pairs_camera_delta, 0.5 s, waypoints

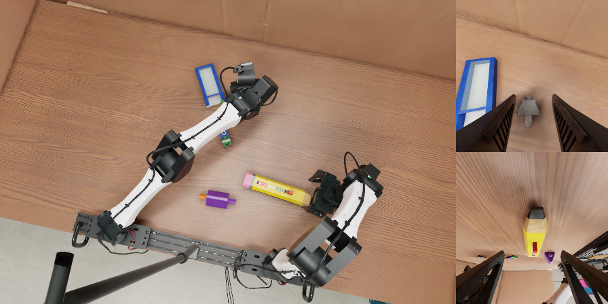R 249 128 1085, -45 7 89, -30 92 -23, 85. L 56 -235 1202, -6 -55 83, 99 -14 -2, 53. Camera 1172, 0 -24 -97

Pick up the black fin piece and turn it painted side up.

R: position x=+0 y=+0 z=+0 rotation rx=+0.3 ry=+0.0 rz=+0.2 grip=-1 | L: position x=-6 y=+5 z=+44 rotation rx=-2.9 ry=-2.7 rz=+1.4 grip=-1
